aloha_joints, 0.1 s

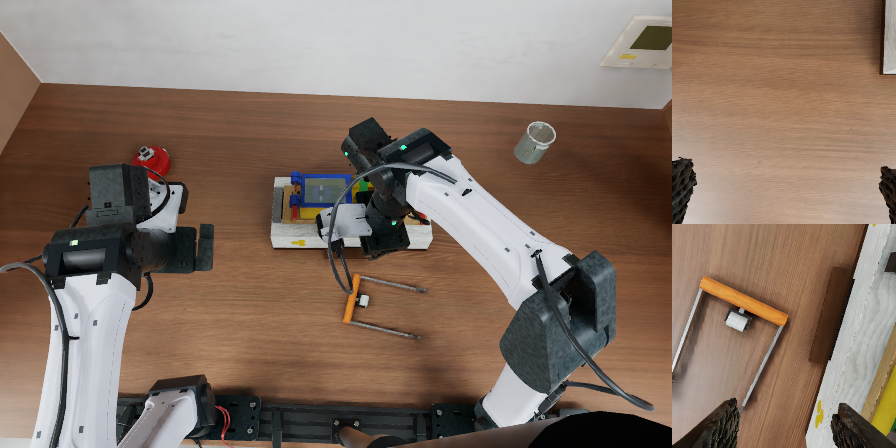R joints 35 104 93 -76 -8 -69, 274 -29 167, -3 14 -99, 97 24 0, 44. L joints 8 61 60 -65 3 7, 237 277 204, 42 1 -91, 3 -100 0, 89. Camera -32 33 836, 45 0 -89, 3 -100 2
[0.148, 1.062, 1.055, -1.138, 0.047, 0.125, 1.00, 0.612, 1.815, 1.619, -1.318, -0.131, -1.199, 0.49]

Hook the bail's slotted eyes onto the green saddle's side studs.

[0.148, 1.062, 1.055, -1.138, 0.047, 0.125, 1.00, 0.659, 1.822, 1.571, -1.292, -0.158, -1.423, 0.43]
